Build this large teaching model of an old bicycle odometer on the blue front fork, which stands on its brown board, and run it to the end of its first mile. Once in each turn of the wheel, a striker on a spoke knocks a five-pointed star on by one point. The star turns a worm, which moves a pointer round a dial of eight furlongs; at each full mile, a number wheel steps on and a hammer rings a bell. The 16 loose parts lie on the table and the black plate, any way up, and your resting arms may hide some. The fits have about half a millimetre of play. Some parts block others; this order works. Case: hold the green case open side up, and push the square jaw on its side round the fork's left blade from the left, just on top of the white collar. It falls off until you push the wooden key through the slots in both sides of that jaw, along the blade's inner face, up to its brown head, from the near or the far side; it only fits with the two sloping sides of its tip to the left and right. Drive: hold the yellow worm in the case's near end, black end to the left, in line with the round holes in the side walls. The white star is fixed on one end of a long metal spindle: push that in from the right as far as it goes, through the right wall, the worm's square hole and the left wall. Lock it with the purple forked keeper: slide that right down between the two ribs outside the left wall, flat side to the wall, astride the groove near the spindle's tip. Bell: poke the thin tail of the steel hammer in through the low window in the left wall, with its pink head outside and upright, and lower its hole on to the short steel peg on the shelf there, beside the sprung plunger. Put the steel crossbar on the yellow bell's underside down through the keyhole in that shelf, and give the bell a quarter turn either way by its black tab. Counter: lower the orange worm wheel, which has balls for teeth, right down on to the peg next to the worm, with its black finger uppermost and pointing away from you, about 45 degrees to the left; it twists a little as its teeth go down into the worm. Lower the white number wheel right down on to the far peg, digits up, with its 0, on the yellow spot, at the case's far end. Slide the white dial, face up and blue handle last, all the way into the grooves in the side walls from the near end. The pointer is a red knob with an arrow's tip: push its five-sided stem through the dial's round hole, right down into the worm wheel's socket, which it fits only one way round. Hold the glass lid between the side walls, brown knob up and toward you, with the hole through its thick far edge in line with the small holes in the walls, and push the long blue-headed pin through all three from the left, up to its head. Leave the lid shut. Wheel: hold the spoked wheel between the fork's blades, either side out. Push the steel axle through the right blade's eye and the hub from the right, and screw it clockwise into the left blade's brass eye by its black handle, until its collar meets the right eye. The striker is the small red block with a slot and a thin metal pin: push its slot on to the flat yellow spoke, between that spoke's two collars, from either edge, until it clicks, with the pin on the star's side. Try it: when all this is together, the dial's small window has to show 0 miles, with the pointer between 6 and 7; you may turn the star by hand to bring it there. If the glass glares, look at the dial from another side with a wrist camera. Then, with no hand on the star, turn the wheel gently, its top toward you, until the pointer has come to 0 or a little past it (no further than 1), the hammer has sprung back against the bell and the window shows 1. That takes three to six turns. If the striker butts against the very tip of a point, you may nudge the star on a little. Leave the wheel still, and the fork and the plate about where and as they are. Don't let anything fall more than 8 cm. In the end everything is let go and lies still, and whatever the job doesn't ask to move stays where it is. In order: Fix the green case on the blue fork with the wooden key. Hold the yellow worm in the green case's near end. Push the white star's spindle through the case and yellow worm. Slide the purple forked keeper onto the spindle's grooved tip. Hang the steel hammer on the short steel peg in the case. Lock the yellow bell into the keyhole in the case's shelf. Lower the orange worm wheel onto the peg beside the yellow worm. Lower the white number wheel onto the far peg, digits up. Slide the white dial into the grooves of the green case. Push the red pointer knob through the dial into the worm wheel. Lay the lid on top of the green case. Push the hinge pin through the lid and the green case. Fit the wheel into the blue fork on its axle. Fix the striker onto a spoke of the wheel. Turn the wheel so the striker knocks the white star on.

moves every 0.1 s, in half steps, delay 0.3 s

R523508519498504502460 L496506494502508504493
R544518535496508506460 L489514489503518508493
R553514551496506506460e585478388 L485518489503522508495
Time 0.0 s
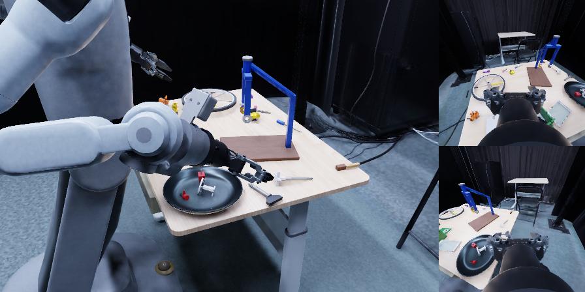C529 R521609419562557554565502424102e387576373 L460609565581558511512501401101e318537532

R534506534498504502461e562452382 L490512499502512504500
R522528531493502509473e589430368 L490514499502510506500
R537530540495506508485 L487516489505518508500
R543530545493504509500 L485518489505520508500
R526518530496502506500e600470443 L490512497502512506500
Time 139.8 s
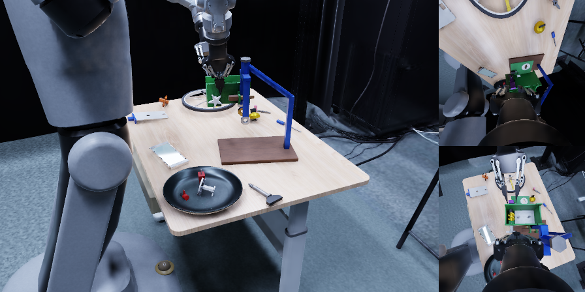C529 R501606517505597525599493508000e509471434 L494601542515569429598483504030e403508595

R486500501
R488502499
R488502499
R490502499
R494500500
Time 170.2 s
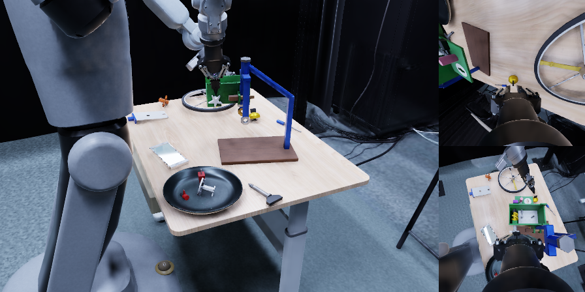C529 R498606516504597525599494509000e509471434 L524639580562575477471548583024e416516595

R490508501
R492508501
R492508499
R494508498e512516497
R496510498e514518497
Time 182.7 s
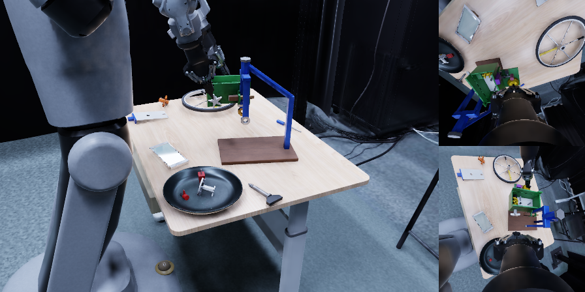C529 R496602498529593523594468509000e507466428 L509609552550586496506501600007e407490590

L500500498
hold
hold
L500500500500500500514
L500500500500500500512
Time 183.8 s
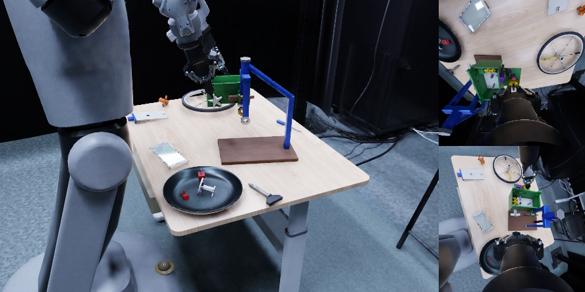C529 R496602498529593523594468509000e507466428 L509609552550587504489501599017e409491590

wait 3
L484472499
L466444498
L452446505494494494516
L443464518487490491516
L451480517488492495511
L455486519485490491500
L450488531483486487500
L449496523481486489500e353778428
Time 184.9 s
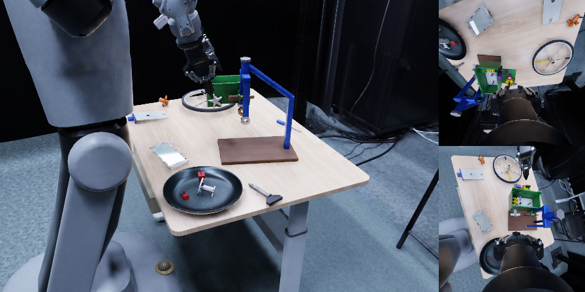C529 R496602498529593523594468509000e507466428 L500599556553585503484506599032e386500590

L458486525481486483500e384656413
L450482539481482483500
L452482539485486487500
L452490539485486487500
L447496544485484487500
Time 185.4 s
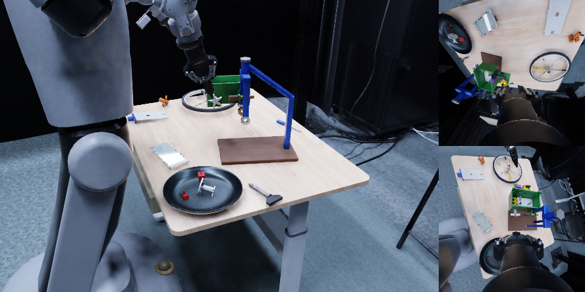C529 R496602498529593523594468509000e507466428 L487596564562579498474522594033e352541578

L449500541485484489500e439492432
L451506541485486489500
L447514544485484487500
L447520542483484489500e459470449
L452528537483486489500e468446468
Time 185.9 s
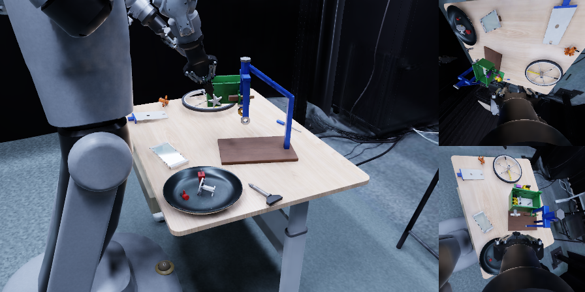C529 R496602498529593523594468509000e507466428 L474594574571570496467539586033e333541560

L451536541485486491500
L447542542485484491500
L468526524492490495500e492458497
L471534522492492495500e499446514
L469542522489492493500
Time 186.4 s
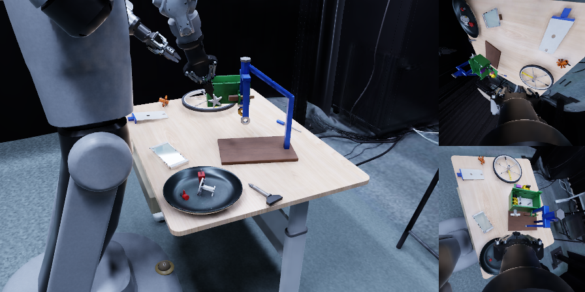C529 R496602498529593523594468509000e507466428 L462600584579561496462554575033e324536548

L454560533486488493500
L471536520492492495500
L474536524492492497500e503492510
L472542524489492493500e507496516
L458562531487488493500
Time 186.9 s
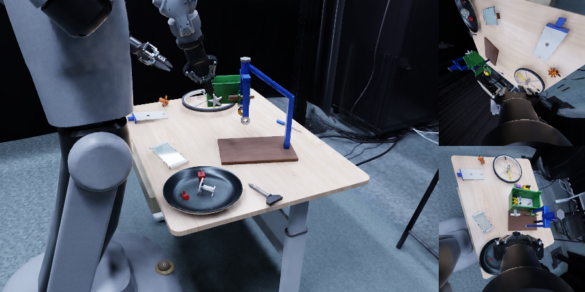C529 R496602498529593523594468509000e507466428 L454610590583555498460563566033e323531547

L473538520492492497500
L475536520492492497500
L474542524489492491500
L458560531487488491500
L474538524494492496500e509506515
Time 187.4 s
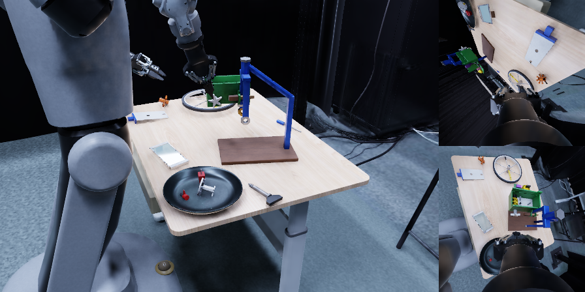C529 R496602498529593523594468509000e507466428 L447620596586551500459570558033e324532549

L473538522494492496500e511506519
L472544524489492491500
L460558527487490493500
L473538522494492496500
L479530517496494496500
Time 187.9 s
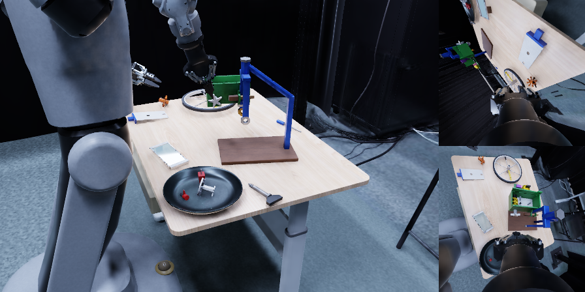C529 R496602498529593523594468509000e507466428 L440630602590544502461578549033e326536552

L483526515494494494500
L481528515494494496500e511514511
L485522513494496496500e511510511
L489518511
L491514509498496498500
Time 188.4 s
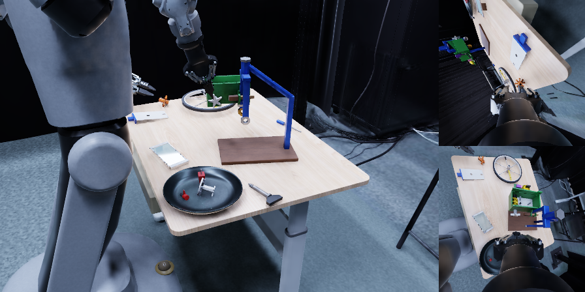C529 R496602498529593523594468509000e507466428 L434639607592540505462583541033e329543553

L494512504
L494510502496498498500
L494510504
L494510504496498498500
L496508504
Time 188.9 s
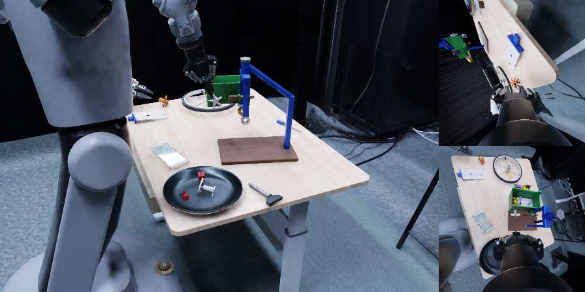C529 R496602498529593523594468509000e507466428 L431643609592539506462584538033e331546555

hold
hold
L504498498
L504498498
hold
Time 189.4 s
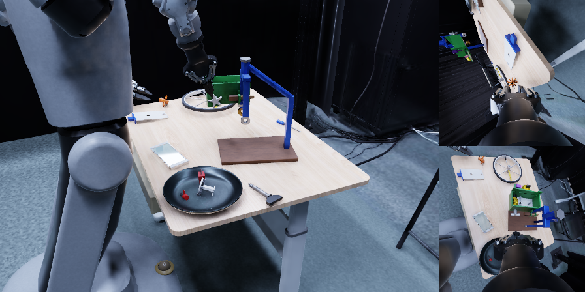C529 R496602498529593523594468509000e507466428 L429645610592538506462585537033e331548555

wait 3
L518506499
L532510500500498498500
L532510500
L524510498
L514506501
L510504501
L510506501
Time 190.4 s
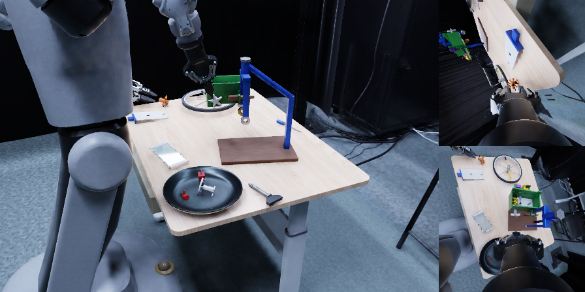C529 R496602498529593523594468509000e507466428 L435647610593537507463586536033e333551555

L512506501
L510506503
L510506503
L510508503
L504506502
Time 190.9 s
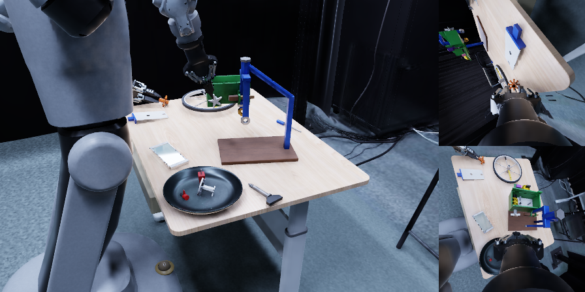C529 R496602498529593523594468509000e507466428 L439648610593537507463586536033e334553556

L498504502e503494508
L496504502e503492508
L496504500500500502473
L496504500500500502473
L496504500502500502482
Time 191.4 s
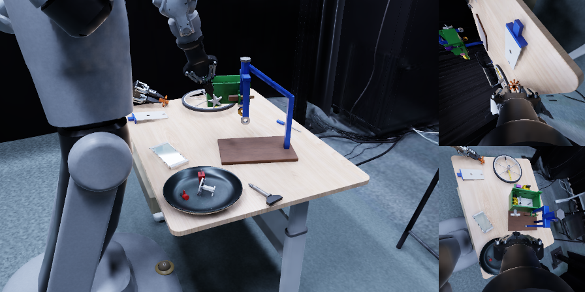C529 R496602498529593523594468509000e507466428 L441648610593537507463586536033e335554557

L496502500502500500491
L496502500500500500491
L496504500500500502491
hold
hold
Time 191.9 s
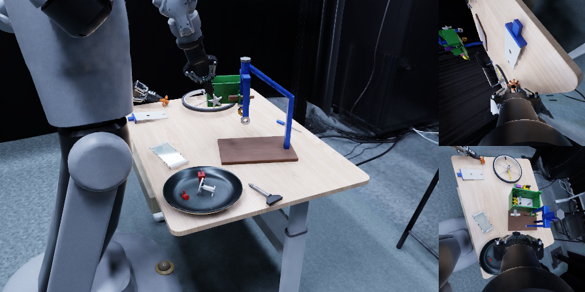C529 R496602498529593523594468509000e507466428 L441648610593537507463586536016e335553557

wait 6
L500468500498500500490
L502434500496498502490
L518430501486498507490
L528446498475498514490e500428530
L528466500471498518490e513436539
L528478498471498520490
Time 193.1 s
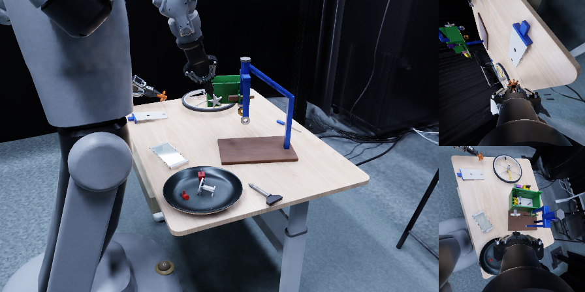C529 R496602498529593523594468509000e507466428 L439642611591541508459585532016e333546558

L524484500471496520490
L524484502471496518490
L526484502471498518490e541452551
L524486502471498520490e548450555
L526486502471498522490
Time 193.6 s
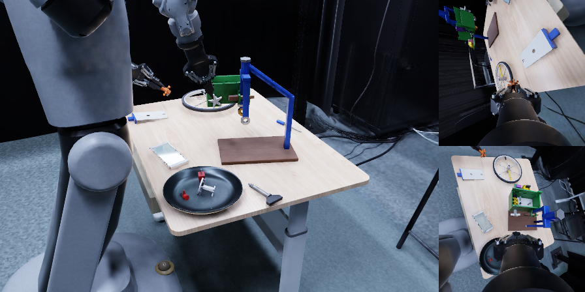C529 R496602498529593523594468509000e507466428 L444637612581558498442581506016e336532566

L524482502473496522490
L534474494476500524490
L539468485478504526490e546482535
L556450462493514520490
L562440442507524516490
